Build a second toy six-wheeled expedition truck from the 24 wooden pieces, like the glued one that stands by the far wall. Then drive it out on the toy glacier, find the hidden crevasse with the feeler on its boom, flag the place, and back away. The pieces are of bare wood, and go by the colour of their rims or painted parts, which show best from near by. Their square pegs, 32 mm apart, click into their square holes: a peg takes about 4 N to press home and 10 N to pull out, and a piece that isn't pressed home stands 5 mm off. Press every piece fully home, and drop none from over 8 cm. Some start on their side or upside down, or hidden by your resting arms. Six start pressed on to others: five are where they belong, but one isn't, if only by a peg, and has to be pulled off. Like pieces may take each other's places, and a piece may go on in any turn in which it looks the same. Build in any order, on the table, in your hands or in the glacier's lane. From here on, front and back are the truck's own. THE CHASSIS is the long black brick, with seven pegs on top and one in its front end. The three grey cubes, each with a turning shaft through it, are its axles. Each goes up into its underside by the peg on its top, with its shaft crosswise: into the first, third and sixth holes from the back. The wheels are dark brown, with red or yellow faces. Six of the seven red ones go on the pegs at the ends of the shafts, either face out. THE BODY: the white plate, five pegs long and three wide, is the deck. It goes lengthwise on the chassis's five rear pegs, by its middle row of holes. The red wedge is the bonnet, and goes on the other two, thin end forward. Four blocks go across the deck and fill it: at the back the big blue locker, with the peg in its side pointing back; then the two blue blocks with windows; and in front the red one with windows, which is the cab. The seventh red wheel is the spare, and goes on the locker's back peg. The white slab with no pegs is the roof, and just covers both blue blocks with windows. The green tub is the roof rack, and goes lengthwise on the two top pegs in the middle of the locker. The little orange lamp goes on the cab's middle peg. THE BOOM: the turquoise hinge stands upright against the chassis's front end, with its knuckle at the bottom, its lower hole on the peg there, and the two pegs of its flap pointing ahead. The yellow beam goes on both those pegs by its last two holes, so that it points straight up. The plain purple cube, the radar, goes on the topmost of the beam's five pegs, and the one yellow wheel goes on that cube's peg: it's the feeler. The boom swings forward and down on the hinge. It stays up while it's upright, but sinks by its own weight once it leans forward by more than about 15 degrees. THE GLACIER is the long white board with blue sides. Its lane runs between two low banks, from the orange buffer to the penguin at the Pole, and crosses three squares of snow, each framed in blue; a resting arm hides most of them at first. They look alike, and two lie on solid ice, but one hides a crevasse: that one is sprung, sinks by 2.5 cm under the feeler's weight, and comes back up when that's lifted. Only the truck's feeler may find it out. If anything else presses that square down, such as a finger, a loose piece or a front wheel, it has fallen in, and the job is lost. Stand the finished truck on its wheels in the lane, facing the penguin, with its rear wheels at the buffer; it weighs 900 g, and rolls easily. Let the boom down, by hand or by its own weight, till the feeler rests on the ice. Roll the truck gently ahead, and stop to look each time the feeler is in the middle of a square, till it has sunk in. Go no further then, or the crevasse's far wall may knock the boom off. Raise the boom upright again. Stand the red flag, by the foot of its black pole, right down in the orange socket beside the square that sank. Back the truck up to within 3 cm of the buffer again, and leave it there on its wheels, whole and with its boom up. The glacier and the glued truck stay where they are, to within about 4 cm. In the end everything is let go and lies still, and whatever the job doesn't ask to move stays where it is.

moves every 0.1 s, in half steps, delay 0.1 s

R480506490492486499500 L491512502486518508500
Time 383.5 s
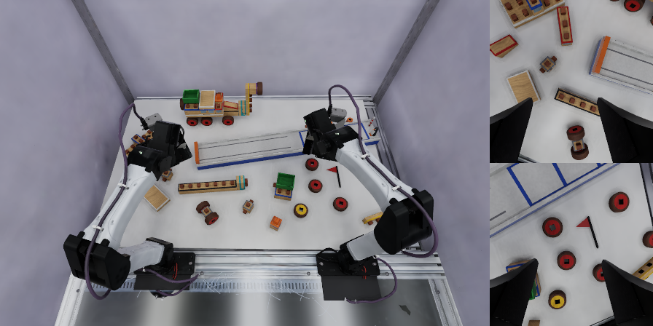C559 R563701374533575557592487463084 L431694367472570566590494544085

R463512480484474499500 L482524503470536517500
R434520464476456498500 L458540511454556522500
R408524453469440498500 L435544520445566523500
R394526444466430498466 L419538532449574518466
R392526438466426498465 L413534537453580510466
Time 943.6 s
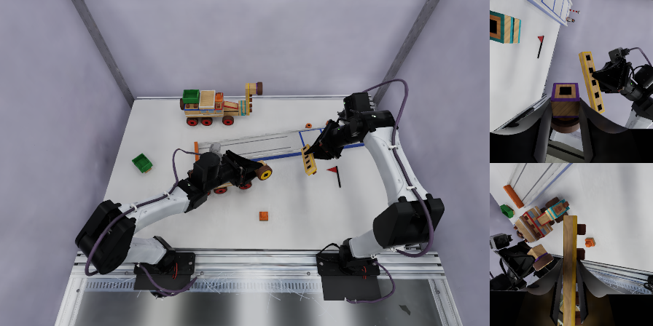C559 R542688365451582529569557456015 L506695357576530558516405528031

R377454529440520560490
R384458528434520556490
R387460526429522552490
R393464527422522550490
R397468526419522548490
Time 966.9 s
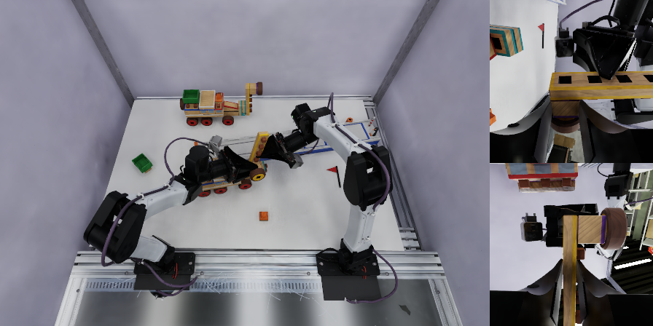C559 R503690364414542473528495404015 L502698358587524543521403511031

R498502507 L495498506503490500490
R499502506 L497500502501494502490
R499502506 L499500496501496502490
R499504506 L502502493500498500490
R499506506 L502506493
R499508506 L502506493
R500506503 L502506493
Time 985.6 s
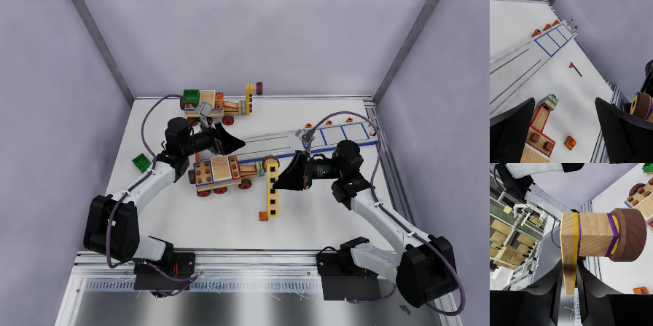C559 R512674331400500498498571570016 L489684376583519552550435443079

L461572477423432547500
L449570465432434556500
L434562452443436564500
L421554444454440572500
L413542443467444579500
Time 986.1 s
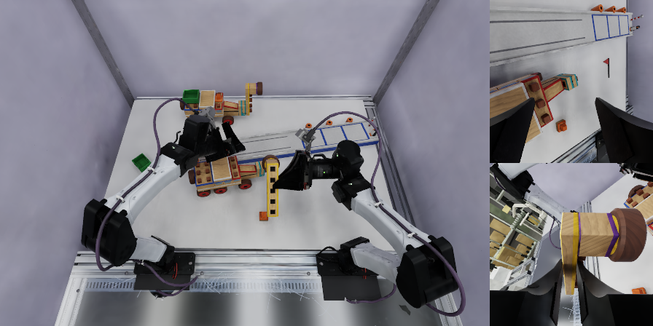C559 R512674331400500498498570571015 L484694373549562561581442495079

L407534445477450587500
L418526456489460586500
L429520468499468583500
L454528482501480562500
L476534495502490543500
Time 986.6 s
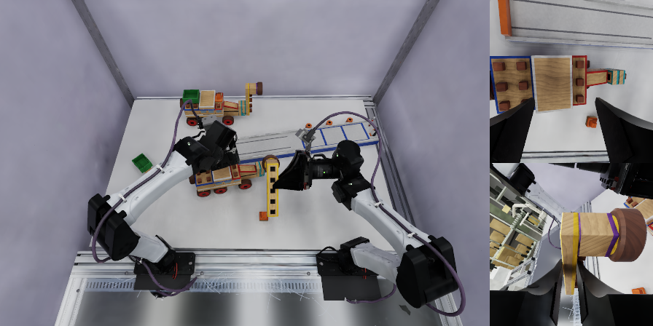C559 R512674331400500498498570571015 L474698364501578562597484518079

L487528502501494524500
L492518503501496514500
L494512502499496508500
L497512500496498505500
L499514498496498505500
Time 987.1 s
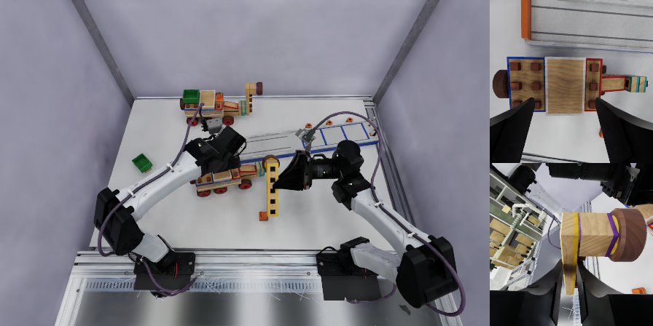C559 R512674331400500498498570571015 L472700364489576564598496521079

L500514497496500505500
L500512497
L499508496
L498504497
hold
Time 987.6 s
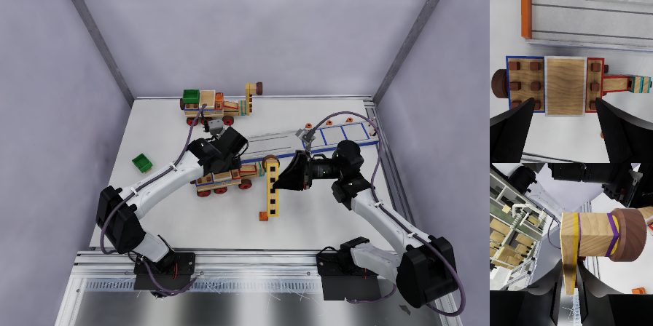C559 R512674331400500498498570571015 L472702364488577563598498521079

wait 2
L499514506
L498526511
L498530511
L501532514
L503526518
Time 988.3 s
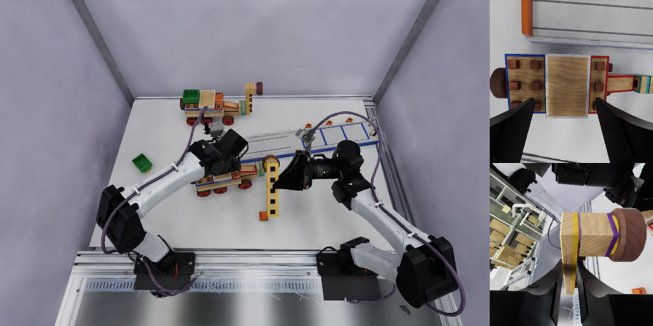C559 R512674331400500498498570571015 L472705363487577562598500521079

L503522520
L501520519
L502514516502502496488
L502510513502504496488
L501506512502504496491
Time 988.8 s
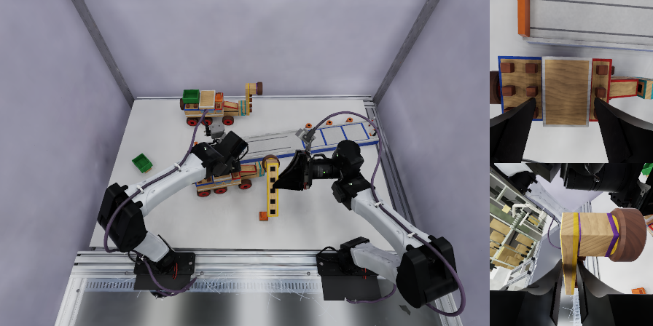C559 R512674331400500498498570572015 L472708365487577562598500521072

L502506509
L503502508
L503502508
L502500506
L502500503
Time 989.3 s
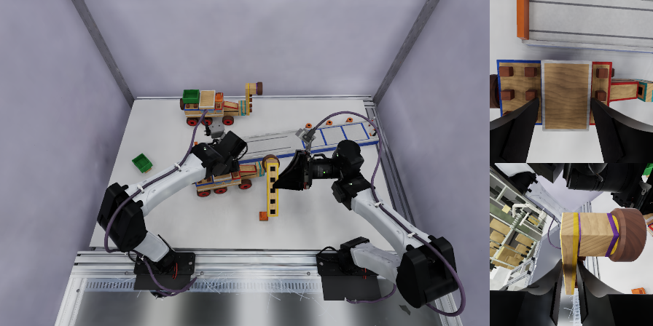C559 R512674331400500498498570572015 L472709366487576563598499521068

L504504502
L504508502
L502512503
L499514506
L499508506
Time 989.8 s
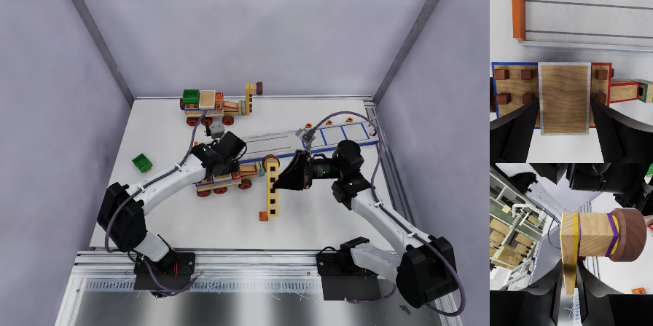C559 R512674331400500498498570572015 L472710366489577563598498519068

L500504503
hold
hold
hold
L502504499498498501460
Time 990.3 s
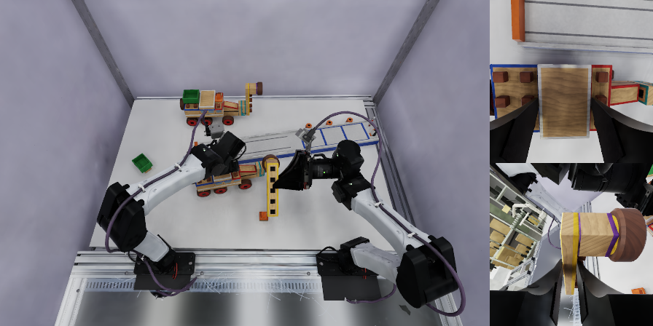C559 R512674331400500498498570572015 L472711367489577563598498519068

L502502499498498501460
L502502499498498501460
L502502499498500501460
L502502499498498501460
hold
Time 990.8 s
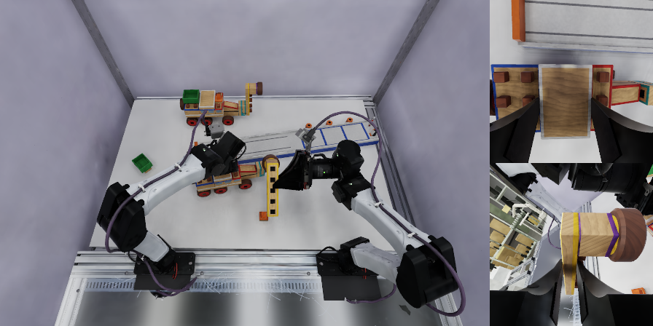C559 R512674331400500498498570572015 L472711367489577563598498519063

hold
hold
hold
hold
L496502498
L496502498
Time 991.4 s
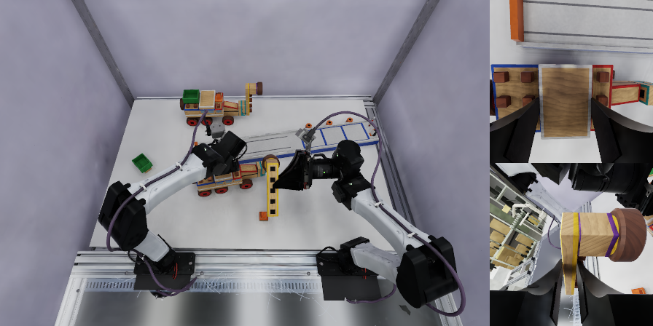C559 R512674331400500498498570572015 L472711367489577563598498520063

L496502498
L496502498
L496502498
L496502498
L496502498
L496502498
L496502498
L496502498
L496502498
L496502498
R509498526508512501490
R519496553517524500490
R537496594532544499490
R550496625543558498490
R557508644546570495490
R559516653548574491490
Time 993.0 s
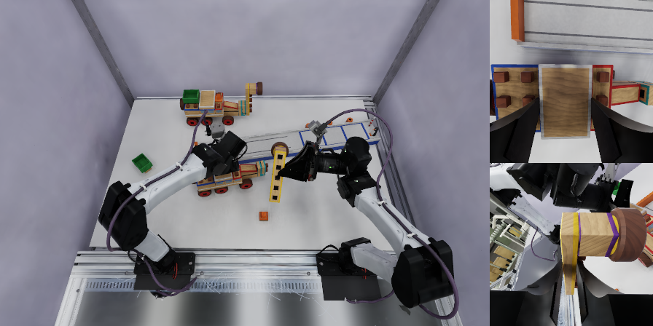C559 R518673343402499517513561578015 L472711367489577563598498520063

R560528655550578488490
R561540654551580485490
R561554646549584481490
R564572637547588480490
R562584618543592478490
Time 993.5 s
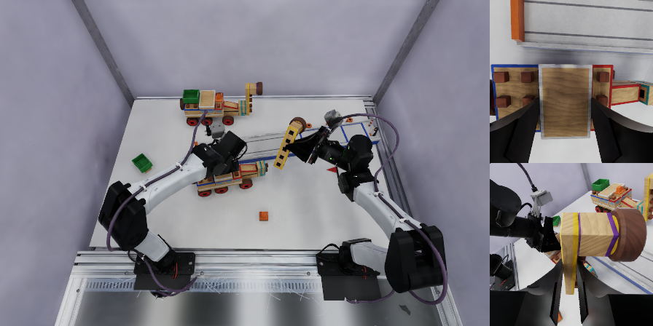C559 R528678370418496557552538577015 L472711367489577563598498520063

R557586600542596476490
R536592558535590474490
R523596525530586473490
R494582489521564477490
R473564470513546483490
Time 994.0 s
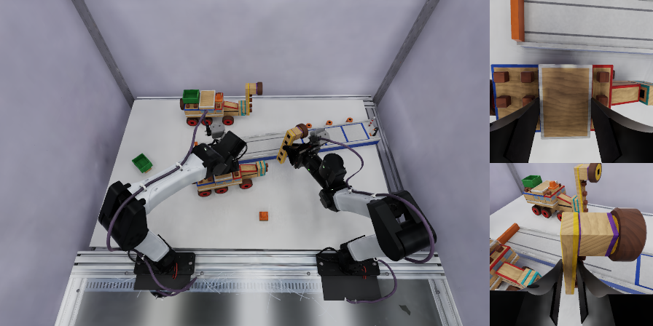C559 R529702382450500586585516550015 L472711367489577563598498520063

R462528469511524492490
R456506471509510498490
R480500483507506500490
R497496492506506501490
R506490498506506501490
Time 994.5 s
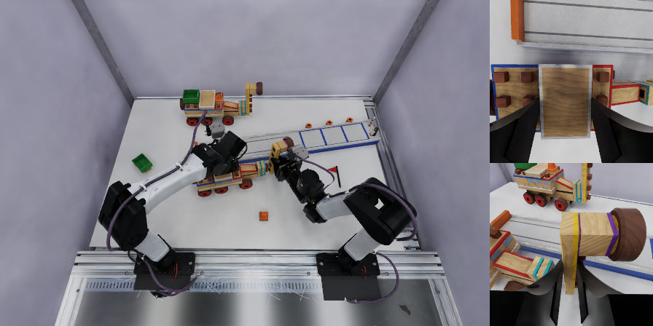C559 R519710376456502590590509543015 L472711367489577563598498520063

R507490500506506501490
R504490499506504501490
R503490498506502501490
R500492497506500501490
R499494496
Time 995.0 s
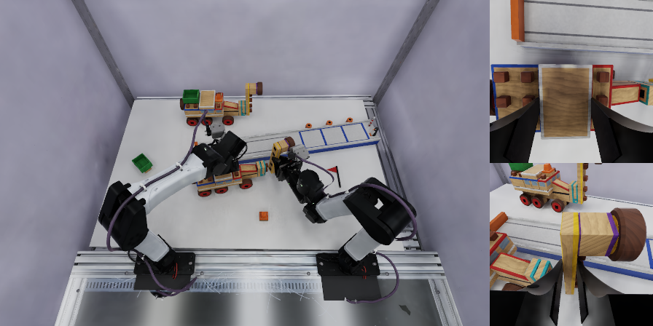C559 R520709377459501591591509541015 L472711367489577563598498520063

R499498496
R500504497
R502508496
R502510496
R502512496
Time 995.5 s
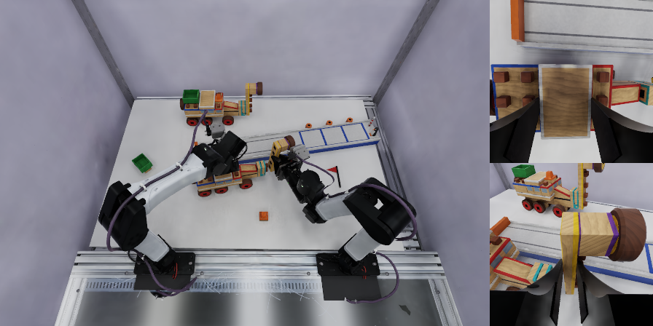C559 R519707377459498591591508541015 L472711367489577563598498520063

R502512496
R502510496
R502506499
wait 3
R493506498
R488506497
R482506496
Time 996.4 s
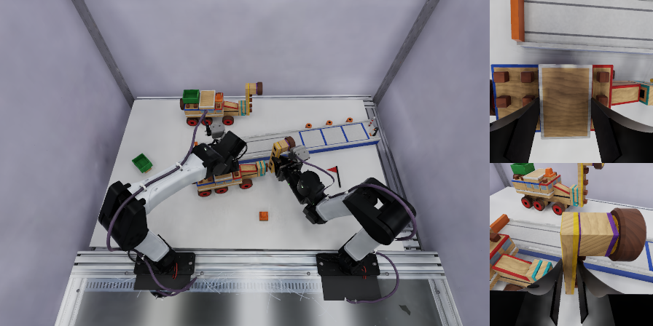C559 R519709376458499591591508542015 L472711367489577563598498520063

R483498497
R476486495503496508490 L515496504502502493490
R471476494504492512490 L530492507505504486490
R473464497505492514490 L528494504503504488490
R474454499509492516490 L524498502502504489490
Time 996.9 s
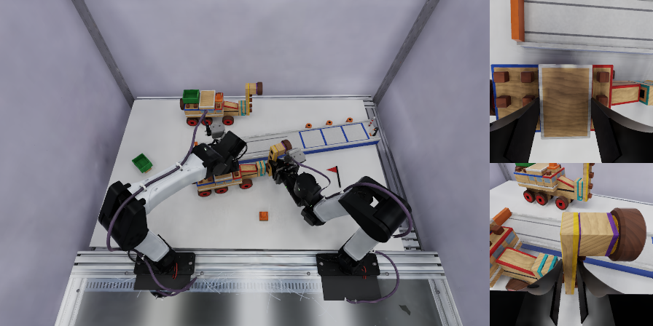C559 R517711374457501590590507543015 L472711367489577563598498520063

R474446499510492517490 L523502501500504490490
R473436500513492520490 L520508497497506492490
R473430500515492521490 L518510494495506494490
R473424500518492524490 L517512493495506494490
R472438496513490520490 L520506500500504493490
R473456490508490514490 L520498507503502490490
R472470489503488510490 L521494512506500488490
R472478486502488509490 L521490519509500488490
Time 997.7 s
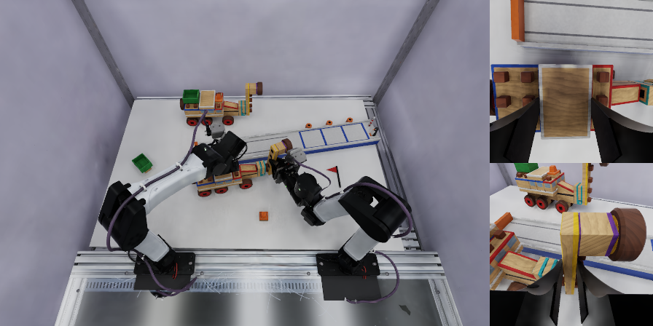C559 R517709375458499591590508542016 L472711367489577563598498520063

R471480484500486507490 L520488520510498487490
R471482484499486508490 L519486523510498487490
R465478483501496504490 L523488521510498487490
R460476483504504502490 L524488519510500487490
R455472483504512499490 L525490517509500486490
R452470486504516499490 L526490515508500487490
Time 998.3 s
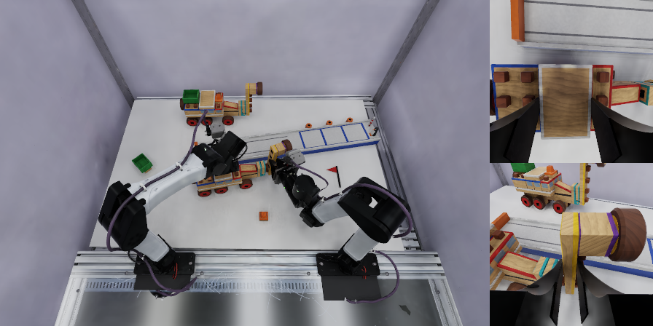C559 R517709374462499593592506538016 L472711367489577563598498520063

R453474490502518503490 L528490514506502485490
R457476492502518509490 L532492513506502485490
R443472490502510513490 L548486514509504478490
R433470487502502516490 L562480516510506473490
R428468486505494516490 L567478517510508470490
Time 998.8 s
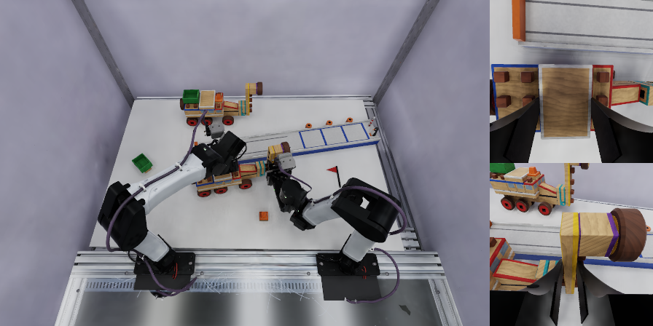C559 R515708373480499598598500520015 L472711367488577563598498520063

R422464486504484519490 L575474521512508466490
R418460484505474521490 L581470525514510462490
R414458481505468524490 L586468526515510459490
R410456479506464525490 L592466527515510456490
R405456479506462525490 L596462529517512455490
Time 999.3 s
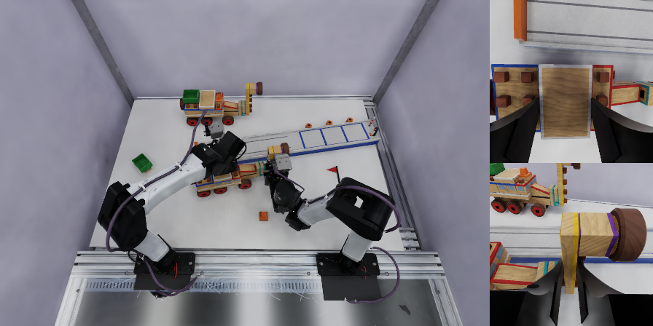C559 R515708373486499599599500514015 L471711367488577563598498521063

R401452477506460528490 L601460529517512453490
R401452477506460528490 L601460529517512453490
R402454475505452531490 L601460529517512453490
R404454474505444531490 L601460529517512453490
R404454474505444531490 L601460529517512453490
R405454473505446531490 L601460529517512453490
R406454470505448531490 L604460530517514453490
R407454469504450529490 L604460530517514453490
R407454469504450529490 L604460530517514453490
R407454469504450529490 L604460530517514453490
R407454469504450529490 L604460530517514453490
R407454469504450529490 L604460530517514453490
R431466477504462522490 L578470522514510465490
R451474484503472518490 L559478516510508473490
R456478485504474515490 L552480514509506476490
R470484490503480510490 L538486511507506482490
R482488493502486509490 L527490510504506489490
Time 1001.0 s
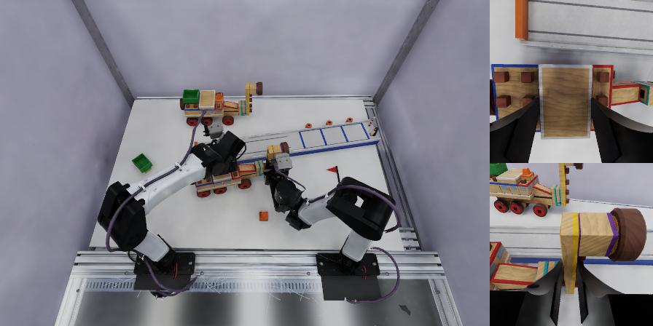C559 R514708373484499599599501516015 L471711367487577563598498522063

R490490497501492504490 L518494507502504493490
R497492500501496504490 L514498502502506496490
R504494502501498502490 L508500501500506500490
R504494502 L508502501
R508494504 L508502501
R510492503 L508502501
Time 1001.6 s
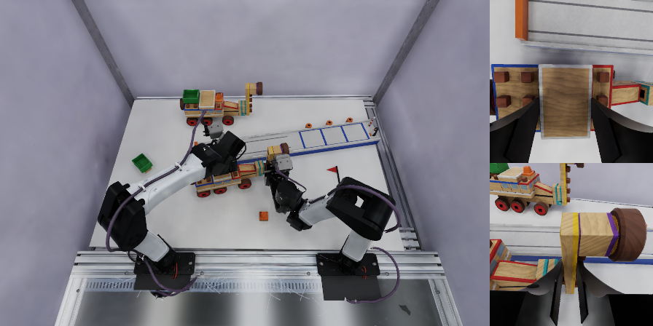C559 R515709373483499599599500517015 L471711367487577563598498522063

R512494503499506506490 L508502501
R514492502499514508490 L508502501
R514490502497522512490 L508500501
R517490503496528515490 L508502501
R511490502496528515490 L508502501
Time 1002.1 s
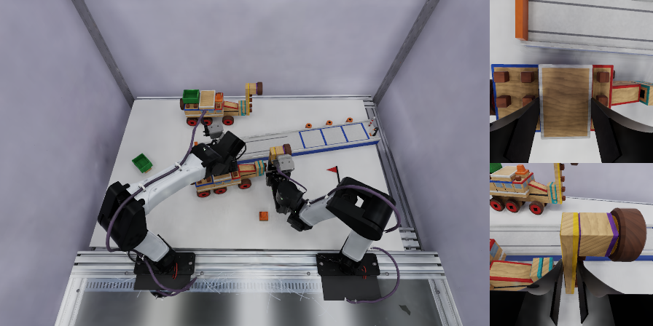C559 R517710372488500599599502512015 L471711367487577563598498522063

R508490504496528515490 L508500501
R505492506497520512490 L508502501
R502496506496514508490 L508502501
R499500506498508504490 L508502501
R496498505497506502490 L508502501
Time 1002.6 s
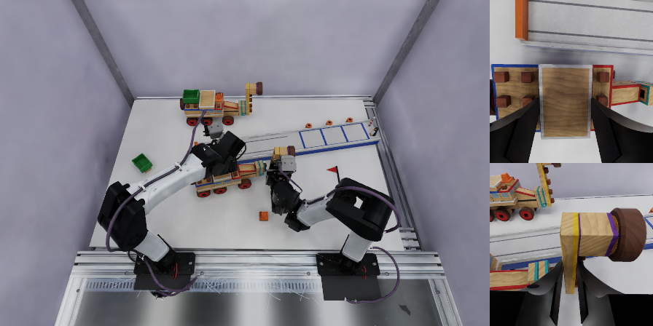C559 R519709372499500600600508501015 L471711367487577563598498522063

R494496505 L508502501
R491494504 L508502501
R491494504 L508502501
R494496502 L508502501
L508502501
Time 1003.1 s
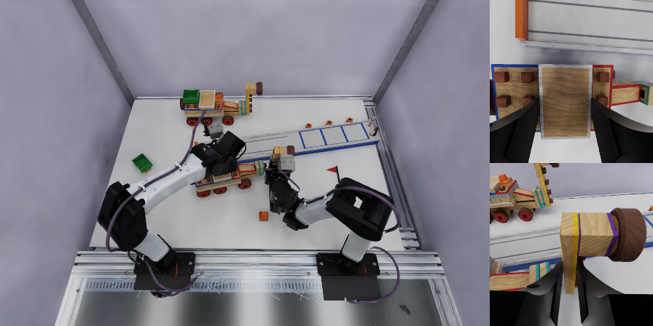C559 R518709373501501600600509499016 L471711367487577563598498522063

L508502501
L508502501
L508502501
R500496500 L508502501
R500496500 L508502501
R500496500 L508502501
R500496500 L508502501
R500496500 L508502501
R500496500 L508502501
R500496500 L508502501
R500496500 L508502501
R500496500 L508500501
R500496500 L508502501
R500496500 L508502501
R500496500 L508502501
R500496500 L508502501
R497496502 L508502501
R493496508500496500490 L508500501
R488496507 L508502501
R484496505 L508500501
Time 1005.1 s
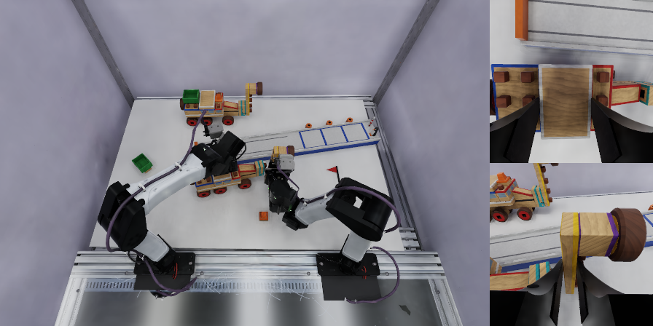C559 R518709373501501600600509499016 L471711367487577563598498522063

R473494500501492504490 L524496505502506493490
R462494496502486509490 L540492510505508486490
R465492496502486509490 L536494508505508486490
R465484496503486510490 L535498507503508488490
R465478496504486512490 L532502503500508490490
R464472499506486515490 L530506500498510491490
R463468497507486517490 L529508499497510492490
R463464497509486518490 L528512497495510494490
R464470502507486517490 L529510496497510492490
R464474505506486515490 L532506496498512491490
R464474505506486515490 L534506492496512491490
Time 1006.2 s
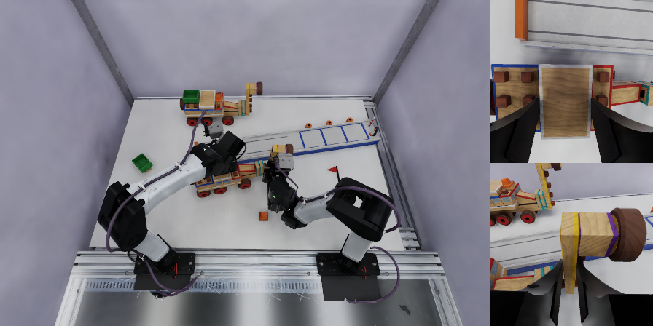C559 R517707373501500600599510499016 L471711367487577563598498522063

R465476506506486515490 L536508491496514491490
R466476505505486516490 L536508488493514490490
R465474506506486518490 L536510485493514490490
R461472504507478512490 L536508488493514490490
R455472503509470506490 L536508491494514489490
R450472502511460502490 L535506494496512488490
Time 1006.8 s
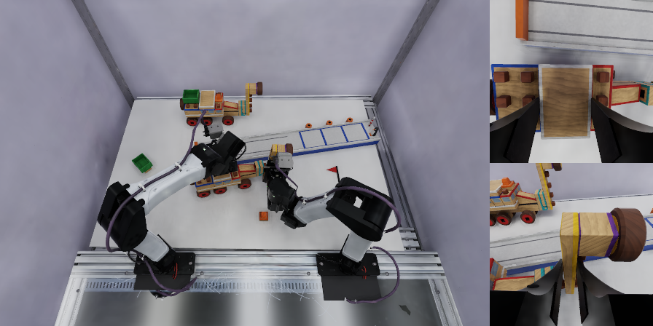C559 R517707374500500600600509500015 L471711367487577563598498522063

R447472499512454499490 L538504497496512488490
R449472495511450502490 L539502499499512488490
R453474490510448507490 L540500500500512487490
R441476481508442511490 L553492508505512479490
R434478474507442512490 L564484515508512474490
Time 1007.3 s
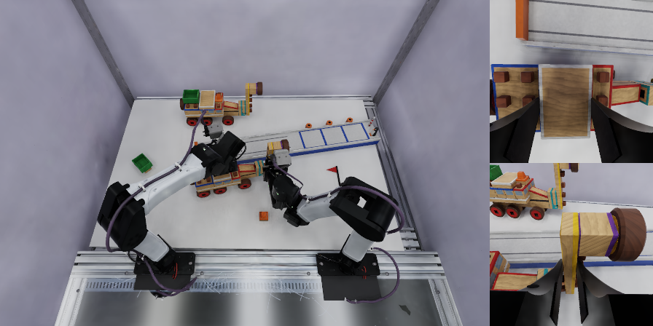C559 R514706375486500599599501514015 L471711367487577563598498522063

R427478469507442512490 L571480519510512470490
R423476467505446516490 L578476522512512466490
R419476465506448518490 L585472524513512463490
R417474462505450521490 L589470526514514462490
R415474459505450524490 L595466527515514459490
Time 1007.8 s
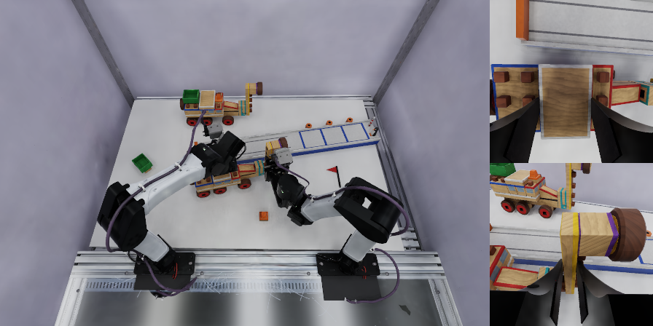C559 R513706375478500598598499522015 L471711367487577563597498522063

R411472457503448525490 L600464528517514455490
R407470455505446526490 L604460530518514454490
R404470454505444526490 L607458530517514453490
R405470456503452530490 L607458530518514454490
R405470456502460533490 L607458530518514454490
R406470457502460533490 L607460530518514454490
R406470457502460533490 L607458530518514454490
R405470459502458533490 L607458530517514453490
R406470460502458533490 L607458530518514454490
R405470459502458533490 L607458530518514454490
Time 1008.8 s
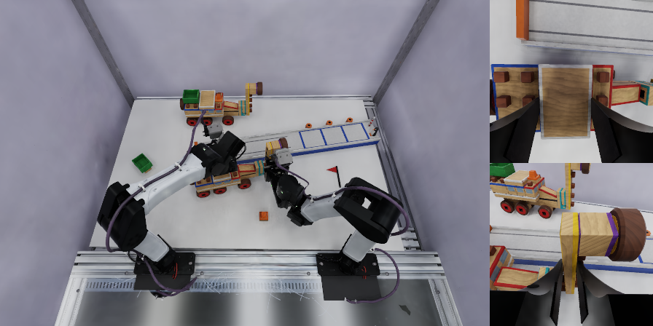C559 R514706375479499598598500521015 L471711367487577563597498522063

R406470460504458532490 L607458530518514454490
R406470460504458532490 L607458530517514453490
R406470460504456532490 L607458530517514453490
R430478470502468523490 L579470523514512465490
R452484479501476519490 L557478517511508474490
R456486481502478516490 L554480515509508476490
R469490485501484512490 L540486513507506482490
R483494490502488509490 L527490510504506489490
R492496493501492504490 L519496506504506495490
R500500497500496503490 L515498504503506498490
R506500498501498502490 L508502501500506500490
R509500498 L510502500
R513500500 L511502502
R512506496 L511502502500506500490
R508512491500496503490 L511500502500506500490
R509520488497496502490 L511500502
R509522488 L511502502500506500490
R508522491 L511502502500506500490
R510518493 L511500502500506500490
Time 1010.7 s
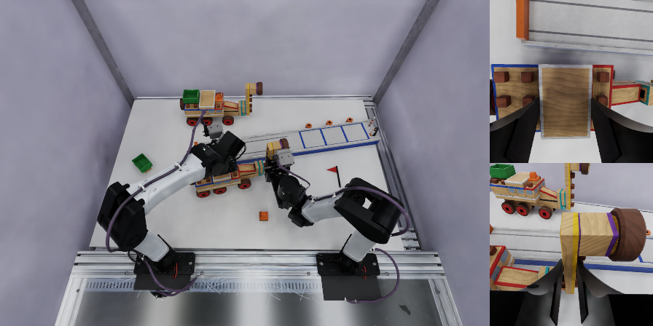C559 R514706374479499598598501521016 L471711367487577563597498522063

R508516494 L511500502500506500490
R508516494 L511502502500506500490
R508516494 L511502502500506500490
R506514495 L511500502500506500490
R503508498 L511502502
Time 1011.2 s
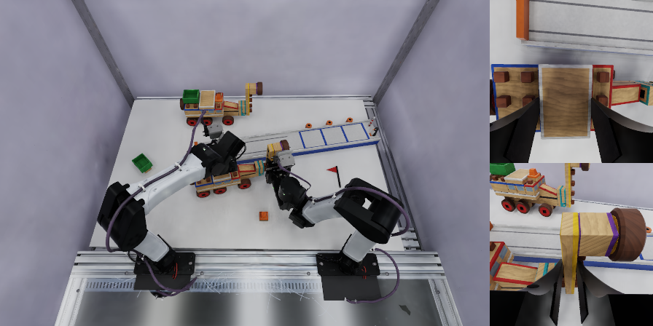C559 R515707374478500598598501522016 L471711367487577563597498522063

L511502502
L511500502500506500490
L511500502
L511500502
L511502502500506500490
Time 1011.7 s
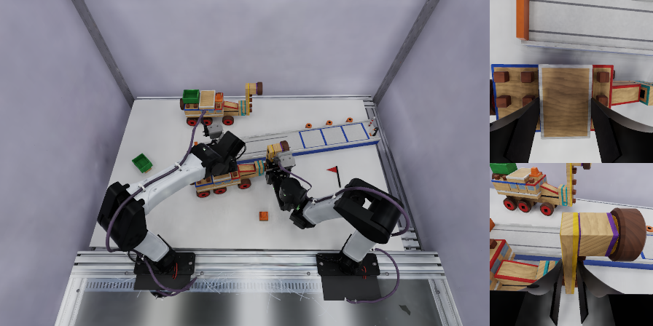C559 R514707373477500597597502523016 L471711367487577563597498522063

R499506506 L511502502
R496508508 L511502502
R496506508 L511502502
R496508508 L511500502
R495508506 L511500502500506500490
R495508506 L511500502500506500490
R495508506 L511502502
R495508506 L511500502
